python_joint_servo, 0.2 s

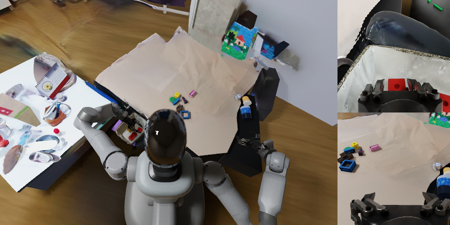R joints -132 51 111 121 51 -34 -50, 299 -472 205, 75 28 -60, 35 -94 1, 97. L joints 160 44 -75 -62 -50 -36 53, 411 223 -117, -21 -66 -72, -95 30 0, 47. Camera -181 -7 1301, 48 1 -88, 6 -100 2
right.servo_j([-2.312, 0.889, 1.932, 2.117, 0.887, -0.601, -0.875])
right.gripper.move(0.097)
left.servo_j([2.798, 0.767, -1.308, -1.076, -0.874, -0.626, 0.932])
left.gripper.move(0.047)

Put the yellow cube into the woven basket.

left.servo_j([2.743, 0.736, -1.305, -1.132, -0.873, -0.596, 0.951])
